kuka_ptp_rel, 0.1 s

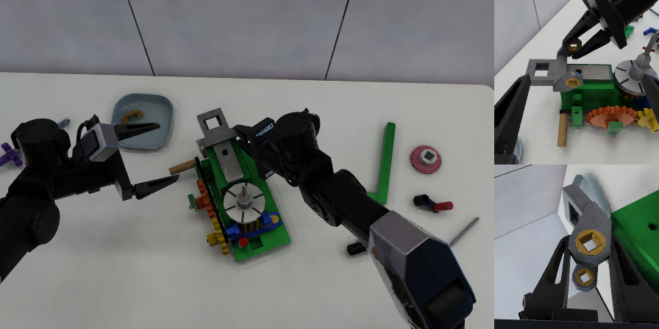R joints 37 119 -90 -2 10 97, 436 27 133, 57 65 -50, -49 -22 -85, 31. L joints -9 95 -63 -9 -53 23, 364 155 213, 41 -88 -23, -91 -42 -1, 97. Camera 71 4 894, 38 1 -93, 3 -100 0

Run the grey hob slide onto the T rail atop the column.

R: PTP_REL {A1 0.14, A2 -0.40, A3 0.79, A4 -0.43, A5 -0.20, A6 0.10}
R: GRIP(0.0)
L: GRIP(97.0)
